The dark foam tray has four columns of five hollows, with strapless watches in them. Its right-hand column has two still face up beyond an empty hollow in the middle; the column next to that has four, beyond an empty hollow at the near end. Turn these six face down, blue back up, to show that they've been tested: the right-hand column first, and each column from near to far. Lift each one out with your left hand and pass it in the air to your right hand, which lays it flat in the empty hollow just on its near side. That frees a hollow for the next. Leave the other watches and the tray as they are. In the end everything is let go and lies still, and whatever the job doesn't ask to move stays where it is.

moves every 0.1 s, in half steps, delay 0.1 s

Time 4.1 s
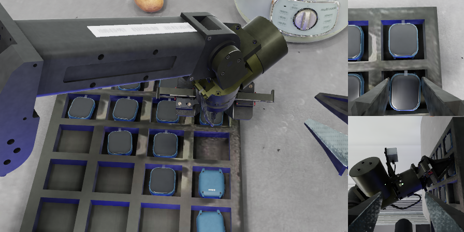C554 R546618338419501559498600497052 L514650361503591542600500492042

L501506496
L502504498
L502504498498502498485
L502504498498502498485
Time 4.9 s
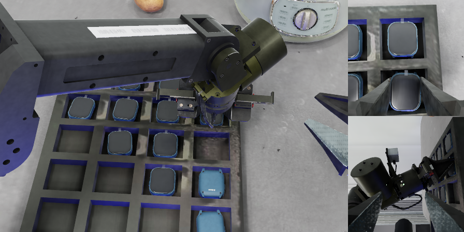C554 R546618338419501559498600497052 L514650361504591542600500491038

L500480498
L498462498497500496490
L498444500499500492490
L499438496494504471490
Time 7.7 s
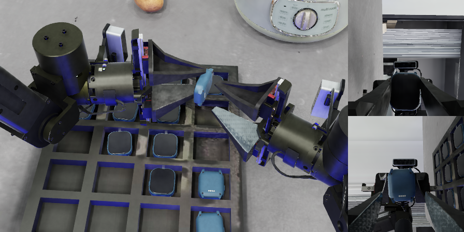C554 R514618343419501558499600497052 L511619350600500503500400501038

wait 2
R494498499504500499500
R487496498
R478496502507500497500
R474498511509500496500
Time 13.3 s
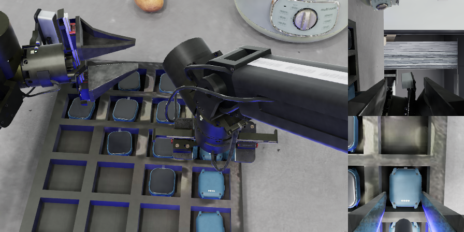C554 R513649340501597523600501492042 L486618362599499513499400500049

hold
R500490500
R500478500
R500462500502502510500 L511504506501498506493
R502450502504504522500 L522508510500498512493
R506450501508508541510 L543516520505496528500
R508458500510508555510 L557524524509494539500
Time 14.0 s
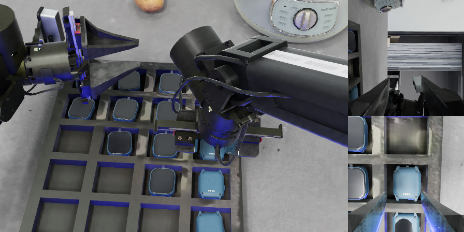C554 R514642339490596525599513491046 L489619364599506515506400500042

R512458508514510564505 L562536525510492555500
R510456510517510570500 L560544527511490567500
R512454510520510572500 L552544525512490575500
R512452510520510572500 L543546520513490577500
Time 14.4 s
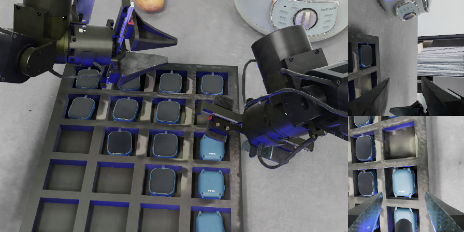C554 R520636339456582536585551486051 L502625369589540521542410494042

R519448513520510572500 L534548518513490577500
R525446512520510572500 L530550517513490577500
R530444510520508572500 L525548516513490577500
R536442509522508571500 L521544516513488577500
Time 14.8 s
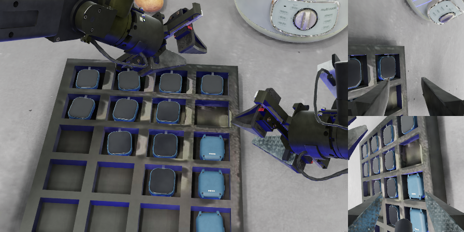C554 R527631340430553548553583486051 L509632373561574530579439491042

R547438509521508569500 L517546517513488577500
R556438508521506567500 L513548516513488577500
R558438505519504557500 L507548513509490570500
R560440503518504550500 L502546510508490564500
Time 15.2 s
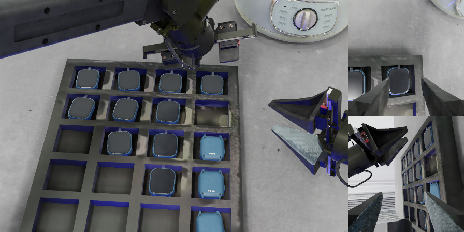C554 R538624341419516557514599492051 L515639376522590538598480491042

R545450502513502534500 L497540507506492542500
R530464496508498521500 L491536504503494526500
R511478496506496509500 L494518503502496510500
R503488495503496504500 L495504505503496504500
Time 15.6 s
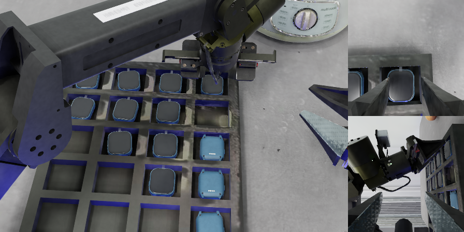C554 R545618342420500560498600498051 L517646376505592540600499492042

R500492498 L495500505
R498494498 L497500505
R498494498 L497500505
R498494498 L496500503
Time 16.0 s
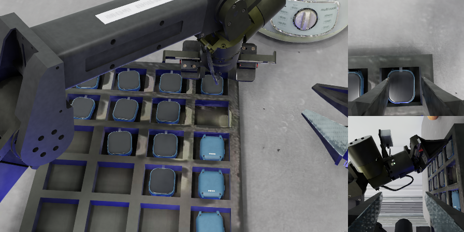C554 R545618342419500559498600498051 L517646377504591540600499492042

R498496498 L496500501
R500496498
hold
hold
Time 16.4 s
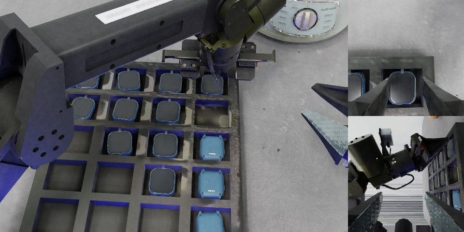C554 R545617342419499558498600498051 L516645377503591541600499493042

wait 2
L496504503
L493506503500502502500
L495506505
L499500504
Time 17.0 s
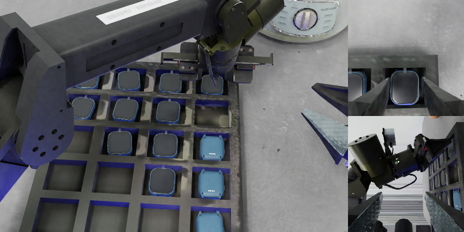C554 R545617342419499558498600498051 L515647377502592540600501493042

L503500504
L503506504
L503506504
L503506504
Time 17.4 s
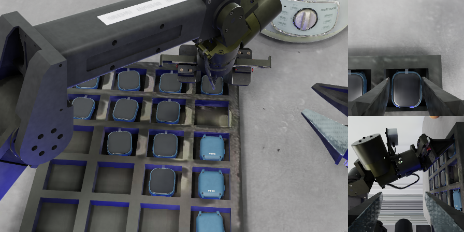C554 R545617342419499558498600498051 L515649377502591541600501493042

L503506504
L503502504
hold
L502498502
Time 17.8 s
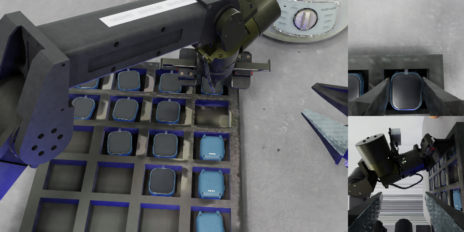C554 R545617342419499558498600498051 L515651377502591541600501493042

L502496502
L502496502
L502496502502502498485
L502496502502502498485
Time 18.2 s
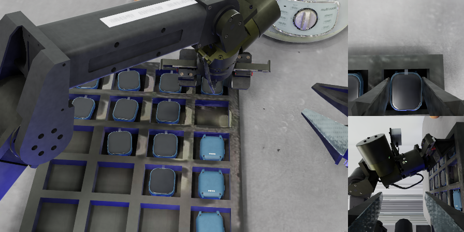C554 R545617342419499558498600498051 L515651377502591541600500493038

L502494502502500500490
L502496502500500500491
L500496502500500500491
L500490500
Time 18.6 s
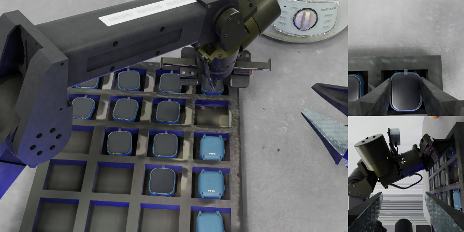C554 R545617342419499558498600498051 L515650377503591542600500493038

L498480498
L498464498499500496490
L497454496499502492490
L499450492492506471490
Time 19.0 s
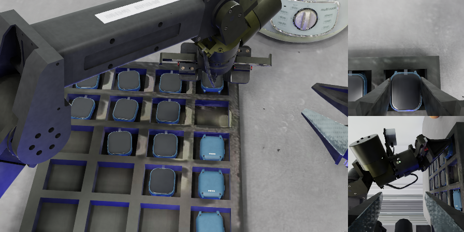C554 R545617342419499558498600498051 L515645377505591541600498493038

L498454488489508453490
L502458489486510437490
L510456490489512429490
R492500501 L513456483488516425490
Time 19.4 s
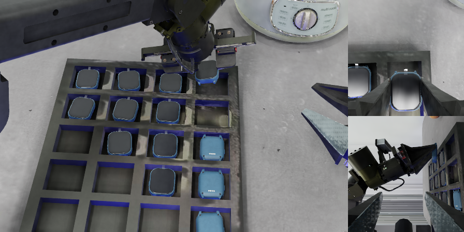C554 R545617342419499558498600498051 L512638374536588532593465491038

R484500503 L515456481488516425490
R465500507 L512454479486514425490
R453500511 L512452477488514425490
R434502517 L509448472487514423490
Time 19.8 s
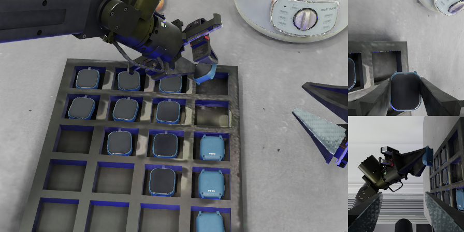C554 R539617342418499557498600498051 L512634370572566520569428491038

R421502521 L507446470487516423490
R413502523 L502442465488516425490
R415504522 L496438460490516425490
R429504522 L494436456491514432490
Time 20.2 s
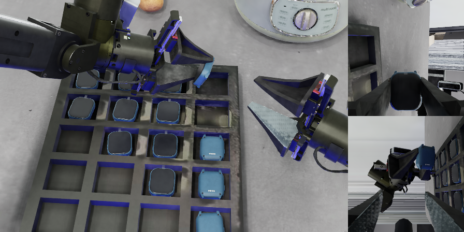C554 R522617345418499557498600498051 L512627364595529511530405497038

R443504519 L491440455493514442490
R464504515 L493452461495510460490
R476504511 L492462469497508472490
R489504508 L496476480499506484490
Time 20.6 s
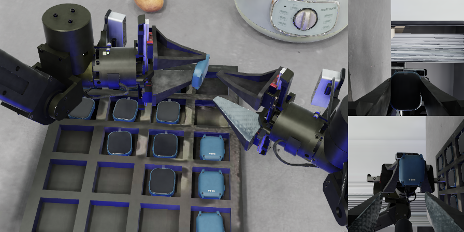C554 R514617347418499557498600498051 L510620358600503506503400501038

R495504505 L500488488500504492490
R501504504 L500494492
R501504504 L501498494
R501504504 L501498496
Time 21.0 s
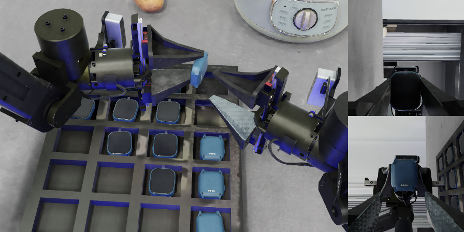C554 R513617347418499558498600498051 L510618357600500506500400501038

R501504504 L501498496
R501504504 L501498496
L499498496
hold
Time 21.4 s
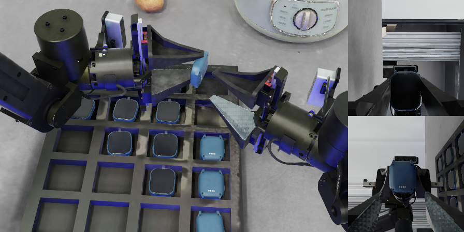C554 R513617348419500558498600498051 L510618357600499505499400501038

hold
hold
hold
R493498505
R488496510
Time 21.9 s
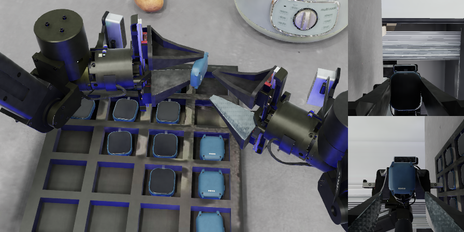C554 R513617348419500558498600498051 L510618356600499504499400501038

R479498518
R474500521
R477502519498500498492
R482502514498500498492
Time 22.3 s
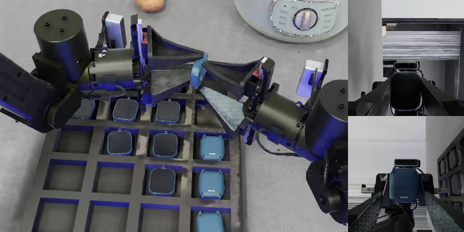C554 R509616352419500558499600498049 L510618356600499504499400501038

R491502508500500498480
R496502501500500500484
R498500498500500500491
R498502498500500500491
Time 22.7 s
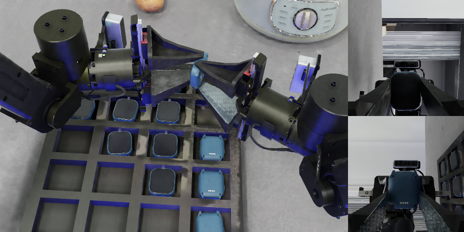C554 R508617353419500558499600498037 L510618356600499504499400501038

R498502498500500500491
L500500500500500500514
L498500500500500500512
L493500503500500500508
L487502505
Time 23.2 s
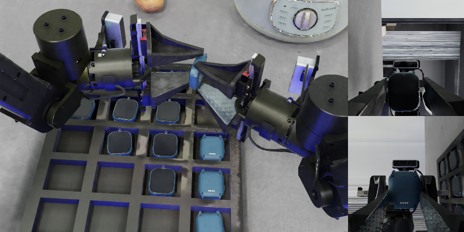C554 R507617353419501558499600498037 L510618356600499504499400500049

R504498499499498494490 L467502506
R506500499497498486490 L448502506
R508504499494496471490 L427502493500496500500
R510508500492492457490 L415502482500492500500
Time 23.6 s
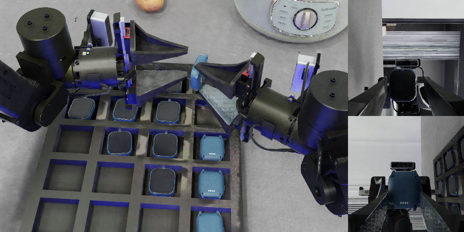C554 R508617353419509558508600496037 L501618357600499506499400501049

R512518500487490441490 L412500468500490500500
R514530499483488432490 L415500461502488500500
R516538497480488428490 L431500460502492500500
R517542495480488426490 L446500463502494500500
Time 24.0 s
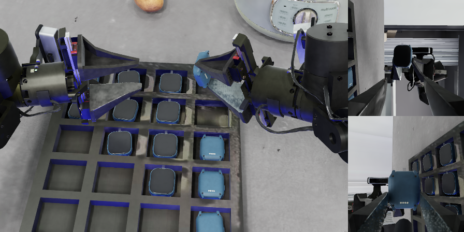C554 R510619355425543551545589490037 L485618350599499513499400501049

R517542495480488424490 L465498474
R518546497480488424490 L476500482
R520550496480488424490 L488500492
R520550496480488426490 L495502497
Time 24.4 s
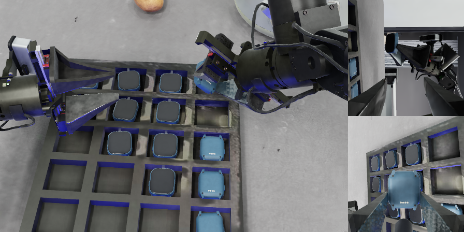C554 R511625356450577539580558487037 L480618346599499514499400500049

R520550498482488426490
R522554498482490426490
R522558496483492434490
R522558496485494442490
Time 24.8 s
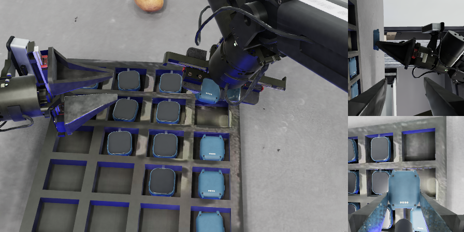C554 R512635357486595528598517491037 L480618346599499514499400499049

R518548497489498465490
R514538497495500483490
R510518500
R509508502
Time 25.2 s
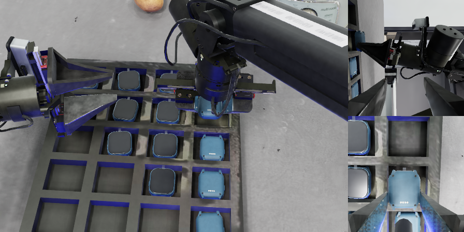C554 R513642356500597524600502493037 L480618346599499514499400500049

R506502501
R506502501
R506502499
R506502499
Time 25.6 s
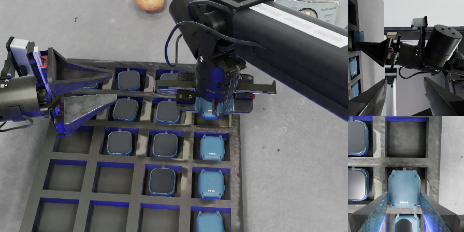C554 R514643357501597524600501492037 L480618346599499514499400500049

hold
hold
hold
hold
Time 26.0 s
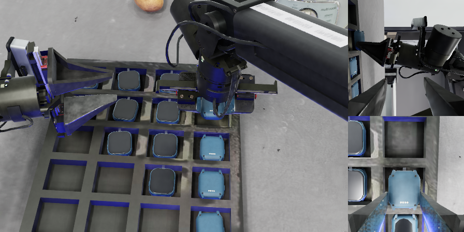C554 R514643357501597524600501492037 L480618346599499514499400500049

hold
R498508500
R496516503502500502490
R496524503
R495524505
R495520507
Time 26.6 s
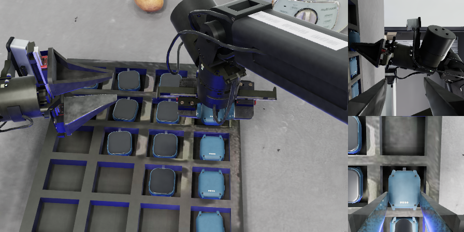C554 R514647356501597524600501492037 L480618346599499514499400500049

R497518505
R496510503500500502514
R497504505500500502506
R497502505
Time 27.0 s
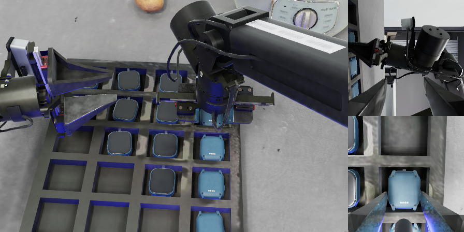C554 R514649356501597524600501492043 L480618346599499514499400500049

R498500502
R499500504
R499500504
R496488503
R496476503
R498462498504502511500 L506504491501498506493
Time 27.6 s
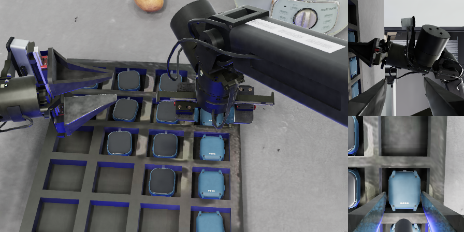C554 R514648357501597524600501492042 L480618346599499514499400500049

R499456492504502520500 L511510484502498512493
R500450488509506539509 L521520474505494528500
R499452484512508555509 L528530466508494541500
R499454482515510566506 L529540462511492559500
